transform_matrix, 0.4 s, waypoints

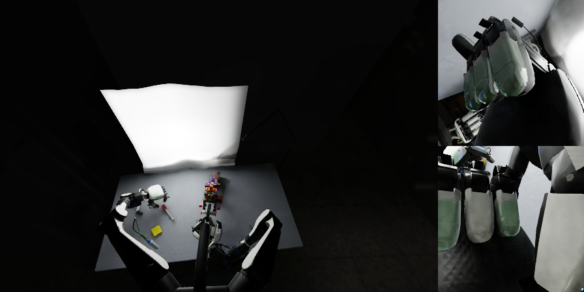R 271 9 136, 74 -12 -66, -20 -98 -5, 15, tips 44 90 63, 48 53 71, 19 76 -1, 32 72 -13, 47 73 -29. L 402 322 42, -32 -30 -90, 66 -75 2, 34, tips 14 -101 67, 19 -44 73, 9 -76 -4, 27 -74 -14, 44 -77 -30. Camera -43 -41 1200, 63 -2 -78, -2 -100 1
right matrix: 0.636 -0.205 0.744 0.271 -0.173 -0.977 -0.121 0.009 0.752 -0.052 -0.657 0.136; gripper: 0.015; thumb: 0.044 0.090 0.063; index: 0.048 0.053 0.071; middle: 0.019 0.076 -0.001; ring: 0.032 0.072 -0.013; little: 0.047 0.073 -0.029
left matrix: 0.676 0.662 -0.325 0.402 0.588 -0.750 -0.305 0.322 -0.445 0.015 -0.895 0.042; gripper: 0.034; thumb: 0.014 -0.101 0.067; index: 0.019 -0.044 0.073; middle: 0.009 -0.076 -0.004; ring: 0.027 -0.074 -0.014; little: 0.044 -0.077 -0.030

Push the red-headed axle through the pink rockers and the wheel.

right matrix: 0.636 -0.205 0.744 0.271 -0.174 -0.977 -0.121 0.009 0.752 -0.053 -0.658 0.136; gripper: 0.000
left matrix: 0.667 0.662 -0.341 0.393 0.587 -0.749 -0.306 0.313 -0.458 0.004 -0.889 0.018; gripper: 0.040
